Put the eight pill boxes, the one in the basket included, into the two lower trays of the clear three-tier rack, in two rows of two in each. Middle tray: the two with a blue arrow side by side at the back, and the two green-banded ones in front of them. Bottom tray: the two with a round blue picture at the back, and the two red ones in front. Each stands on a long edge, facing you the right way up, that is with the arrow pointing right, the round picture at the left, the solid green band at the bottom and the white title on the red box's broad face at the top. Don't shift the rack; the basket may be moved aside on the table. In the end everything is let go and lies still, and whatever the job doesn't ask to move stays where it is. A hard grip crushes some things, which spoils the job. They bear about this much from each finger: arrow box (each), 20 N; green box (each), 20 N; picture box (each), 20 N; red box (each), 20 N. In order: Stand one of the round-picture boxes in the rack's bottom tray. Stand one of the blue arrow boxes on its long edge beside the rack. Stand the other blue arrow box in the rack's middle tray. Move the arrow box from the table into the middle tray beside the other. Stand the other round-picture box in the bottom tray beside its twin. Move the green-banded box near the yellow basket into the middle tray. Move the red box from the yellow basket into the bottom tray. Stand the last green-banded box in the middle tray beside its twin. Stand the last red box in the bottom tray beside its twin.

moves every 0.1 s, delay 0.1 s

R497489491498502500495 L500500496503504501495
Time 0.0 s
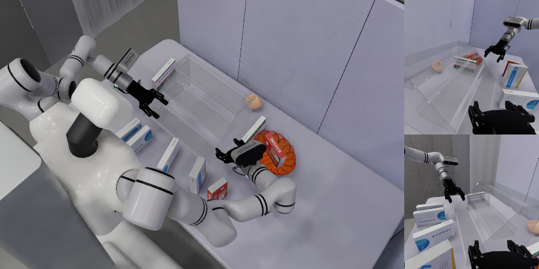C558 R520800424457548577587497550064e508747340 L466802461577551461462488408065e394747443

R493477482496504501495 L501500492505508502495
R492484484497502501490 L502500493504507501490
R492486483497502501490 L502499493505507501490
R492478480495504501490 L501500491506509502490
R490474476495504501494e489504476 L502499489506511502490
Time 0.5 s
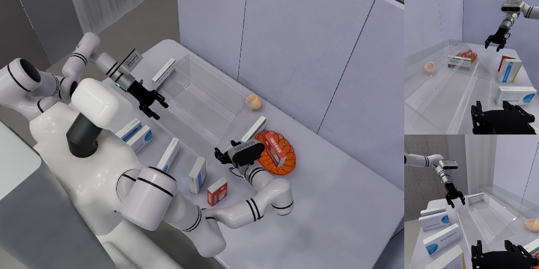C558 R518790417461552576589502545052e502751334 L466802459571556457452494412052e396747444

R494484484497503500500e496501478 L501500493504507501493
R496485482496503500500 L501499494505507501500
R495479479494505501500 L501500491506509502500
R493474475494504500500 L502499489506511502500
R496484483496503500500 L502500493504507501500
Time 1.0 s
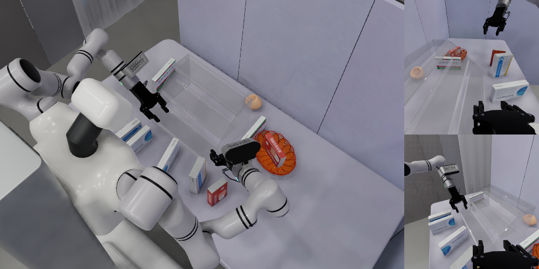C558 R514778408465558574592507538048e499751326 L467802454563562453440500420044e398746444

R498485482494504500500e508493480 L501500493505507501500
R497479477491505501500e514489476 L501500491506509502500
R497475473491505499500 L502499489507511502500
R498486482494503499500 L502499493505507501500
R500488482491504500500 L501500491506509502500e500499502
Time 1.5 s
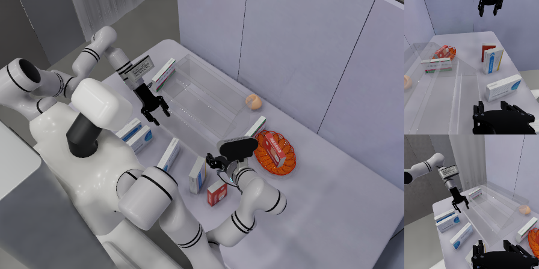C558 R511768398470566569595513529048e505747318 L467802451554568451429506430044e401746444

R500484477485508501500e532474482 L501501487508513503500e502498503
R503487480483507498500e539467484 L502499486510515502500
R505495485482506498500 L503498486511516503500
R507502493482506498500 L502499484510517503500
R507508497482505498500e532469511 L503499485510516503500
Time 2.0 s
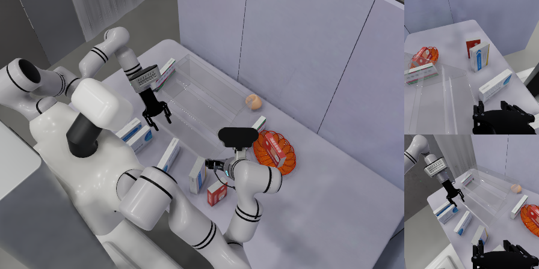C558 R512764389477582552597521510048e518736315 L468802444539578451414511450044e404745444

R508513500483506498500e529469513 L502499485511516503500
R510516502483507497500 L503499485511516503500e508495504
R508517504482506497500 L503499485510516503500e507493506
R507517504482506497500e518477534 L503498487510516503500
R505517505482506497500e516476533 L503498487511516503500
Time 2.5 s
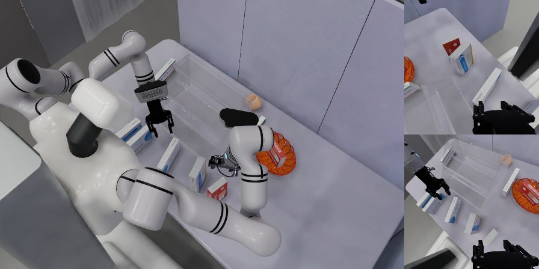C558 R515772388483595525598520490048e530725327 L468802436521588458403513479044e409743444

R506516504483505497500 L503499485511516503500
R504515505483505497500 L503499485510516503500e512491505
R502516503482506497500 L503499486510516503500e512488507
R500514503483505497500e499484541 L504497488511516502500
R499513502483505497500e497483538 L504497487511516502500
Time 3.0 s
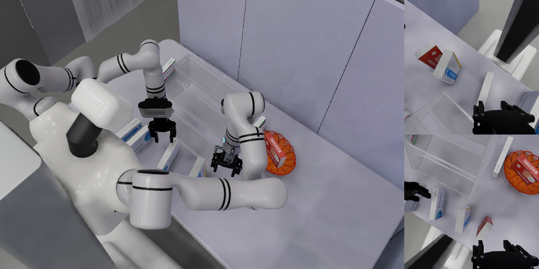C558 R517781389488599494596510474048e533718345 L469802429505596472401508509044e416739445

R501506504491502498500 L502499491506510501500
R499501504 L502499493505508501500e509488507
L501500493507509502500e511485508
Re504491499 L503497492507510501500
Re504489499 L503498496504507501500
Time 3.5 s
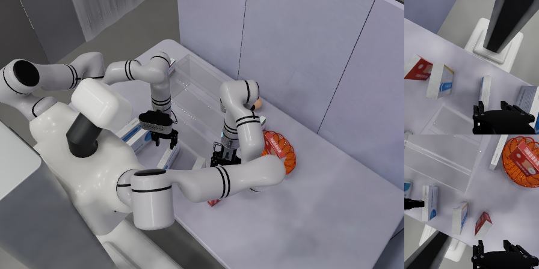C558 R516784389490598483595505470048e533714353 L470802424498599484404502528044e422735446

R502499502 L502499496503505501500
L501500495504505501500e508489504
L501500494504507501500e509487504
L502498496504507501500
L502499496504506501500
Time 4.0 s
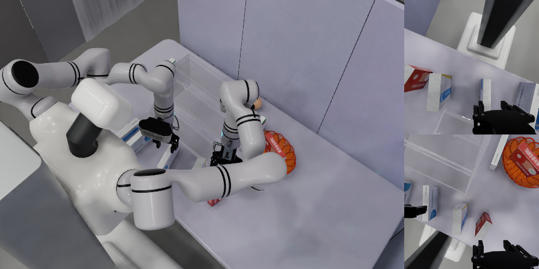C558 R517784390490598483595505470048e534711353 L470801422494599491408498538044e426731446

Re503492499 L501499496502503501500
Re503492499 Le502496502
Le500496504
hold
hold
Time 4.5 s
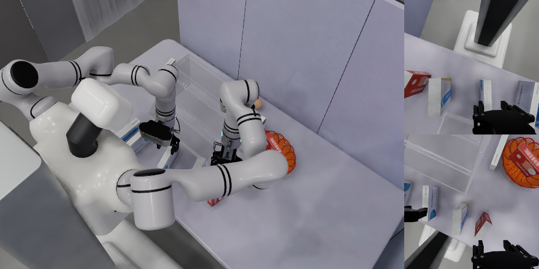C558 R517784390490598483595504470048e534710353 L471801421493600493409497542044e429729445

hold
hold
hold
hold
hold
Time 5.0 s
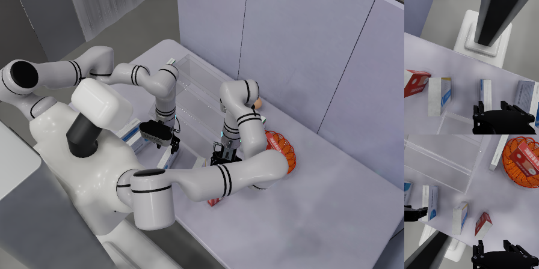C558 R517784390490598483595504470048e534709353 L471801421493600493409497542044e429729445

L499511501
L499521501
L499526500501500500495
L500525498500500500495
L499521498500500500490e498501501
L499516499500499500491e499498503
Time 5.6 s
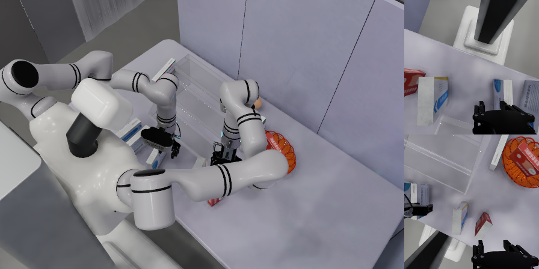C558 R517784390490598483595504470048e534709353 L471811421493600494409496542039e427732444

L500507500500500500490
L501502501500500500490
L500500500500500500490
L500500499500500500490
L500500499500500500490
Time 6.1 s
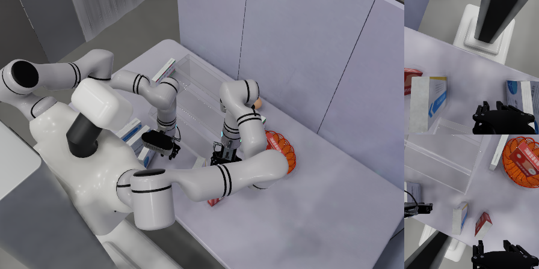C558 R517784390490598483595504470048e534709353 L470814421493600494409496541022e427732445

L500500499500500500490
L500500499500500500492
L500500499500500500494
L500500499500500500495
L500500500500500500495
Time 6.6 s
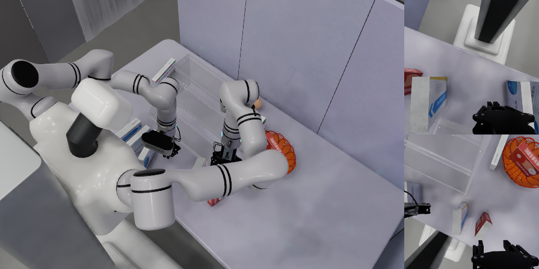C558 R517784390490598483595504470048e534709353 L470814421493600494409496541005e427732445

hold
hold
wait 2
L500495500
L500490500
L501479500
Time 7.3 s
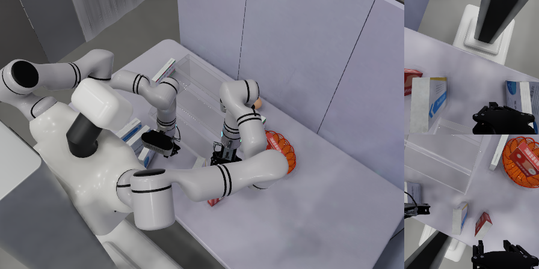C558 R517784390490598483595504470048e534709353 L470813421493600494409496541000e427731445

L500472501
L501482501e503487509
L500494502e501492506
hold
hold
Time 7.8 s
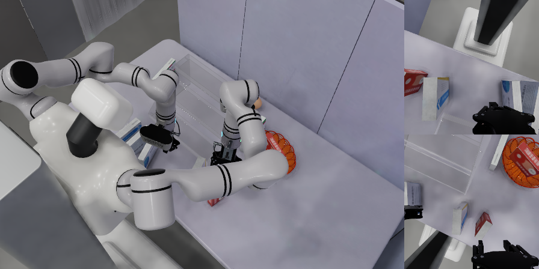C558 R517784390490598483595504470048e534709353 L470805421493600494409496541000e428727448

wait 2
L488496507501500499538
L478494513503499498538
L477496515503498499530
L481497513503499500510
L483497511503499500500
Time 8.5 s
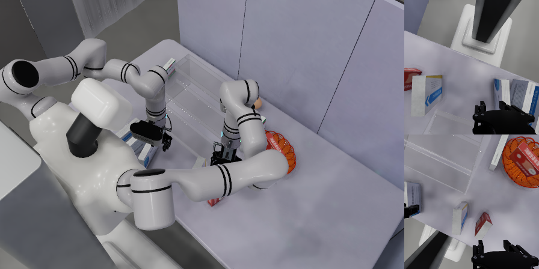C558 R517784390490598483595504470048e534709353 L464803425495600497408497540038e422728452

L485497510
L488498509501499499500
L490498507
L491499506502499500500
L493499505
